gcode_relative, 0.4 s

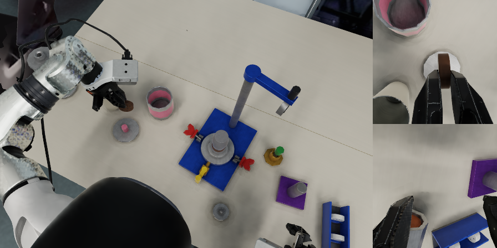R 203 -212 77, 39 22 -89, 87 22 44, 61. L 276 250 126, 12 -38 -92, -80 -58 13, 10. Camera 92 -37 697, 34 21 -92, 52 -85 0

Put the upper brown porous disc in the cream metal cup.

T1 G91 G1 X-4.2 Y-27.4 Z-3.5 A-4.8 B8.9 C-7.5 S62.2
T2 G91 G1 X4.8 Y30.1 Z-2.7 A9.3 B-1.0 C-2.3 S2.0
